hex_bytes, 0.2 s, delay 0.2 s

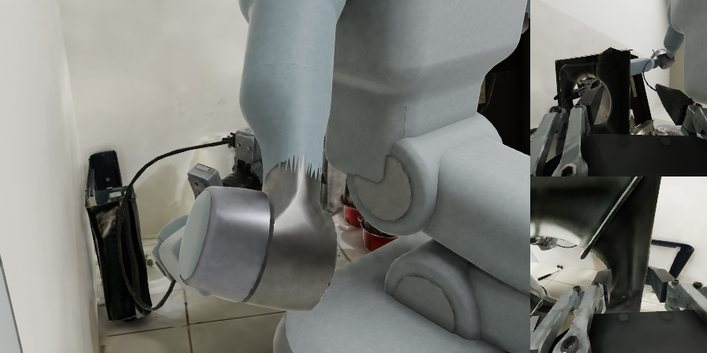R 9 355 1118, -83 35 -44, -47 -1 88, 45. L 57 321 903, 56 -37 74, 79 -1 -61, 69. Camera 762, 0 42 91, 100 0 0

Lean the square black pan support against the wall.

7288A57FB67479F8B3FFF800800800800800800503
